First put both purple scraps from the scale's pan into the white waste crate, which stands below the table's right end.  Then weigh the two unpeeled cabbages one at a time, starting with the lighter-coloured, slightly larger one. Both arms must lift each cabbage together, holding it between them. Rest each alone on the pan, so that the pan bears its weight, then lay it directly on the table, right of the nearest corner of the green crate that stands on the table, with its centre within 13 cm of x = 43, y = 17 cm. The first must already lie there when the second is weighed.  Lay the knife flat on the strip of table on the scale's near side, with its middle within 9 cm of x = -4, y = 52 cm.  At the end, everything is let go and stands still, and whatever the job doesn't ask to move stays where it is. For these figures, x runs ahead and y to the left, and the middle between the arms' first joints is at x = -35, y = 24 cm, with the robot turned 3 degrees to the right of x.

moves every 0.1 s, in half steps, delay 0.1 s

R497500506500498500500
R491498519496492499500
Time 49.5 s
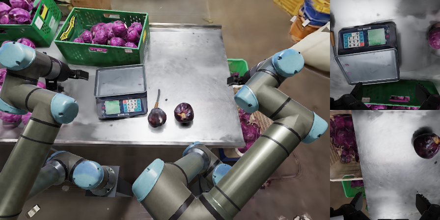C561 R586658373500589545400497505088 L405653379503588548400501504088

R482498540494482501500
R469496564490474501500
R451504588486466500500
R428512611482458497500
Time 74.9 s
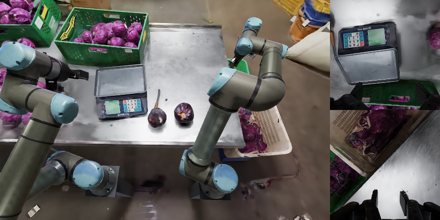C561 R614719455500600500426500432040 L405653379503588548400501504088

R259494561500450500500
R253494536500450500500
R217494517498444500500
R246496513500450500500
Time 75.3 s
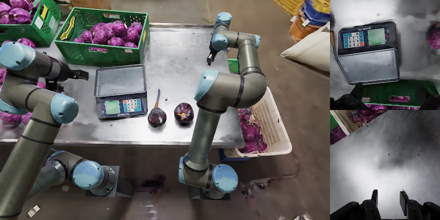C561 R569717464500600500451500413040 L405653379503588548400501504088

R255496490500452500500
R236496465500448500500
R260494466500452500500
R285498449498458500500
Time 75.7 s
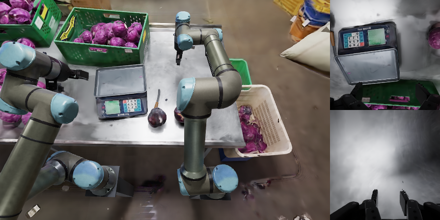C561 R519716462500600500484500401040 L405653379503588548400501504088

R283496433500456500500
R307496438500462500500
R343498437500468500500
R358500435500470500500
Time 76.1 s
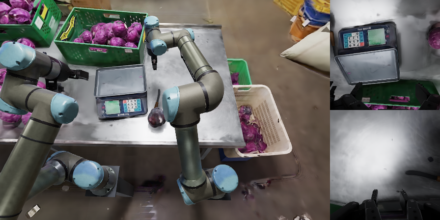C561 R485715451500600500508500400040 L405653379503588548400501504088

R335498422500464500500
R402500448500478500500
R459500478498492500500
R489504494
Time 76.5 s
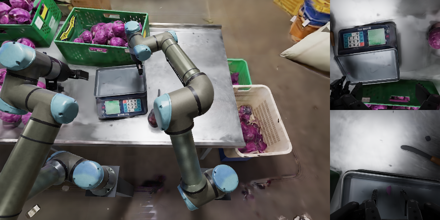C561 R462714440500600501524501403040 L405653379503588548400501504088

hold
hold
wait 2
R500512500
R500522498
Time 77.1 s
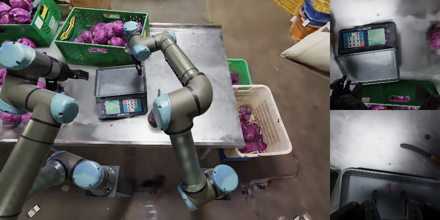C561 R462715440500600500524500403040 L405653379503588548400501504088

R500530498500502500500
R500532498
R500532498
R500532498
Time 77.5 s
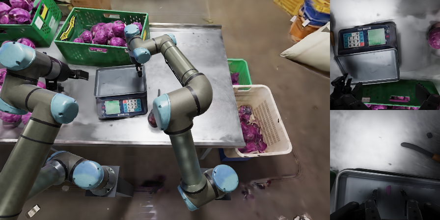C561 R462719440500600500524500403040 L405653379503588548400501504088

R500522498
R500516500
R500512498
R500512498
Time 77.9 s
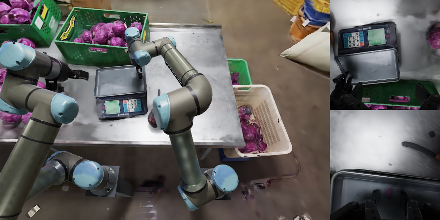C561 R462723440500600500524500403040 L405653379503588548400501504088

R500510498
R500506500500502500492
R500508500500502500492
R500506498500500500490
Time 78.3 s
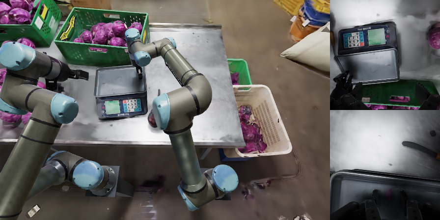C561 R462724440500600500523500403036 L405653379503588548400501504088

R500504498
R500502498500500500493
hold
R500500500500500500471
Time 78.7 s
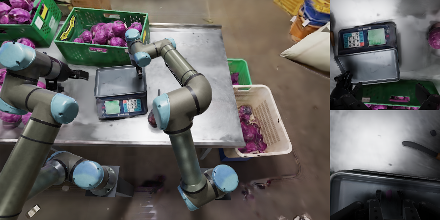C561 R462725440500600500523500403027 L405653379503588548400501504088

R500500500500500500475
R500500500500500500477
R500500500500500500491
R500500500500500500491
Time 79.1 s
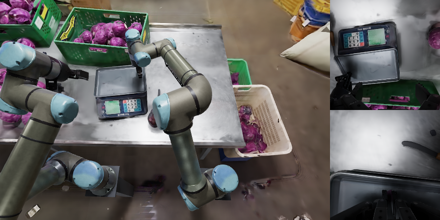C561 R462725440500600500523500403009 L405653379503588548400501504088

R500500500500500500491
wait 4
R500488500
R500476500
R500466500
R500464500
R500466500
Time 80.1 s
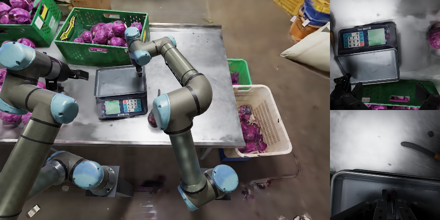C561 R462721440500600500523500403009 L405653379503588548400501504088

R498464502
R498476502
R498488502
R500498500
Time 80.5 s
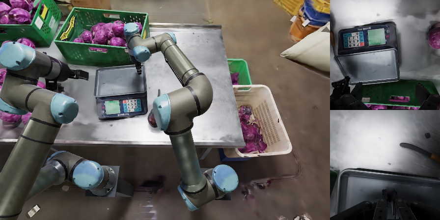C561 R461716440500600500523500403009 L405653379503588548400501504088

hold
R513498506500502500491
R553496524500512500491
R613492546500526500491
R677490565500542500491
R728488571500554500491
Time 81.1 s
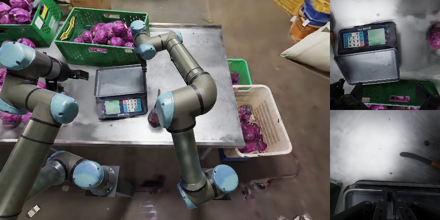C561 R474715445500600500513500401009 L405653379503588548400501504088

R773486567500564500491
R810484552500572500491
R708490527500548500491
R721490509500550500491
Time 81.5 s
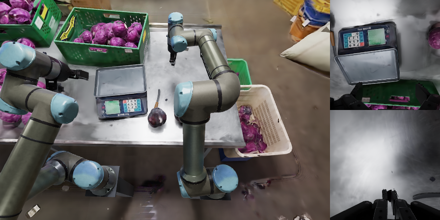C561 R521713456500600500474500403009 L405653379503588548400501504088

R752490489500560500491
R730490488500554500491
R721492469500554500491
R738494445500560500491
